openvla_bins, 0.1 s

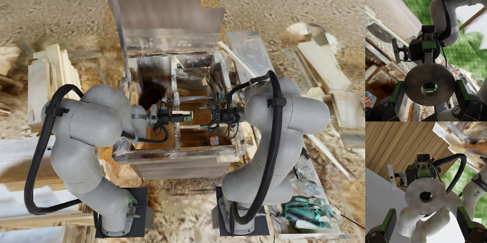R 89 -22 1045, -100 6 -3, 6 98 17, 91. L 40 -22 1044, 100 -5 3, 3 16 -99, 78. Camera 1224, -1 -50 -86

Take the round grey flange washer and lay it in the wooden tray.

128 128 128 128 128 128 254 127 128 128 128 128 128 105
